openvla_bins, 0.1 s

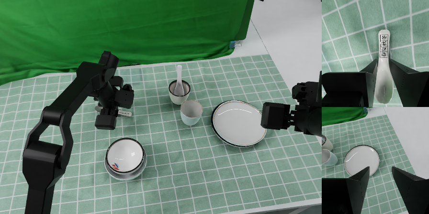R 336 25 658, 6 -6 100, 99 10 -5, 42. L -161 14 890, 10 43 90, -9 90 -43, 18. Camera 758, 0 -57 -82

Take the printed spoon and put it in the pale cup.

112 120 129 123 117 144 124 138 123 118 140 133 118 0
